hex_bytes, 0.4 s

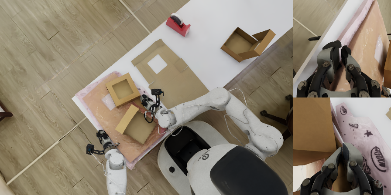R -40 1366 136, -64 46 61, 64 76 11, 0. L -295 1367 -81, -49 55 68, 17 -71 69, 0. Camera 1420, 0 100 10, 100 0 0

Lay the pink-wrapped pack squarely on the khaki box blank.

87C75D7957E37F6811FFF85F8B57917EA7DF7F4FFF
